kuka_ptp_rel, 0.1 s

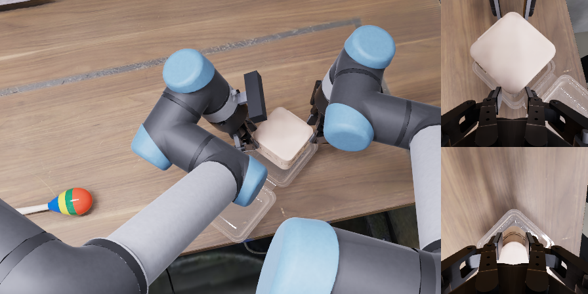R joints -209 -88 122 -120 -81 69, 455 -309 122, 3 16 -99, -99 15 0, 32. L joints -227 -67 105 -144 -109 49, 474 -179 114, -6 -41 -91, -99 14 0, 32. Camera 7 -4 1138, 41 -10 -91, -23 -97 0

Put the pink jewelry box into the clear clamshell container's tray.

R: PTP_REL {A1 0.06, A2 0.08, A3 0.05, A4 -0.15, A5 0.00, A6 0.07}
R: GRIP(32.0)
L: PTP_REL {A1 -0.01, A2 0.00, A3 0.08, A4 -0.04, A5 0.08, A6 -0.09}
L: GRIP(32.2)
